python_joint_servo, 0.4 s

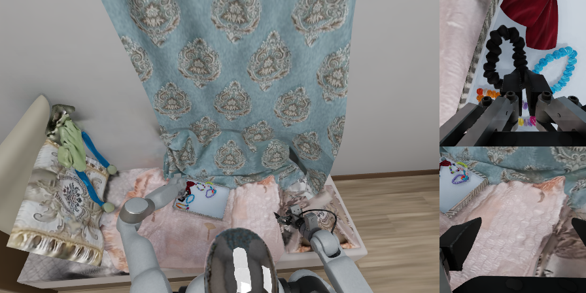R joints -105 43 56 128 47 -34 -8, 413 -315 275, 77 25 -58, 30 -95 -2, 98. L joints -15 -65 89 -53 -133 31 -27, 644 233 43, 27 -1 -96, 5 -100 3, 8. Camera -69 42 1345, 66 -4 -75, -7 -100 0
right.servo_j([-1.828, 0.756, 0.979, 2.229, 0.816, -0.595, -0.141])
right.gripper.move(0.098)
left.servo_j([-0.262, -1.129, 1.551, -0.921, -2.320, 0.538, -0.467])
left.gripper.move(0.008)

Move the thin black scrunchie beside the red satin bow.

left.servo_j([-0.268, -1.154, 1.625, -0.896, -2.355, 0.514, -0.427])
left.gripper.move(0.021)
